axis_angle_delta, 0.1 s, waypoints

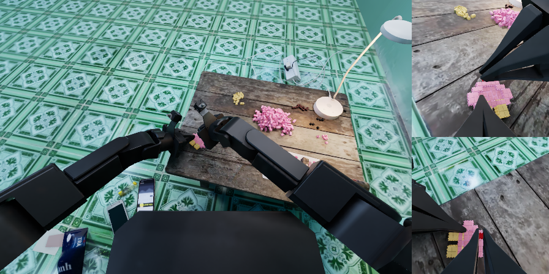R 545 43 41, 46 52 -71, 73 -68 -3, 5. L 529 76 23, 44 -75 -50, -78 -59 20, 0. Base. Camera 217 24 570, 50 1 -87, 0 -100 0

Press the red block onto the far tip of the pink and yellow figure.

right position: 0.1 -0.4 -0.3; rotation: 0.94 -0.34 0.04 0.4; gripper: 0.1
left position: -0.3 0.2 -0.7; rotation: 0.68 0.73 0.08 1.2
base: 0.0 0.0 0.0
